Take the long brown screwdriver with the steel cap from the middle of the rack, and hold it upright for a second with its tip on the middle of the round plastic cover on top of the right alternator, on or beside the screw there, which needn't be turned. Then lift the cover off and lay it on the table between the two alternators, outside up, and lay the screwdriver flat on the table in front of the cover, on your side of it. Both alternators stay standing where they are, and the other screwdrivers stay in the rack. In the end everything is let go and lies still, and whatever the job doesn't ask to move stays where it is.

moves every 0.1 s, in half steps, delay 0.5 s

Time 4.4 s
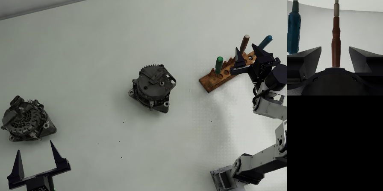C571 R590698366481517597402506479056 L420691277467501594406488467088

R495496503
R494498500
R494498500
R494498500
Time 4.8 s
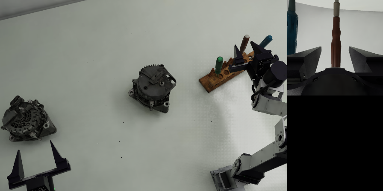C571 R589698368481517597402506479056 L420691277467501594406488467088

hold
hold
hold
hold
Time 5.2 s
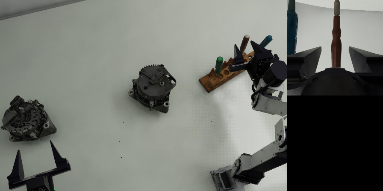C571 R589698369481517597402506479056 L420691277467501594406488467088

R500500500498500499460
R500500500498500499460
R500500500498500499460
R500498500500500500476
R500498500500500500484
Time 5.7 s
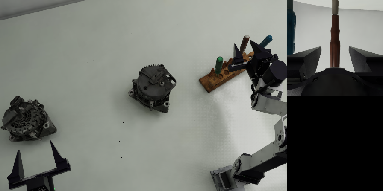C571 R589698369480516597402506479056 L420691277467501594406488467088

R500498500500500500484
R500498500500500500484
hold
hold
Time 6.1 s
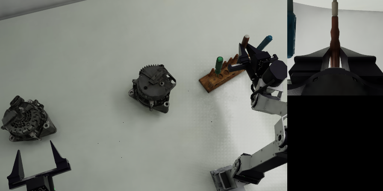C571 R589698369480517597402506479017 L420691277467501594406488467088

hold
hold
R499476502
R498454506
R499412512
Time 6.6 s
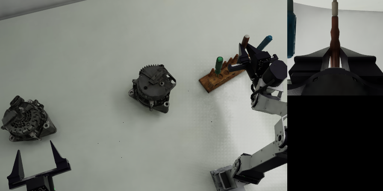C571 R589698369480517597402506479017 L420691277467501594406488467088

R499382516
R498362516509500498490
R492360514509498498490
R459380505508492500490
R433396495512484503490
R418430487509480505490
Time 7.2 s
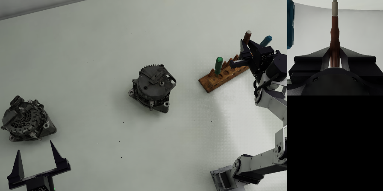C571 R588691370480521596402504479017 L420691277467501594406488467088

R427456486507484506490
R430470484507484506490
R457480490505490504490
R457480490506490502490
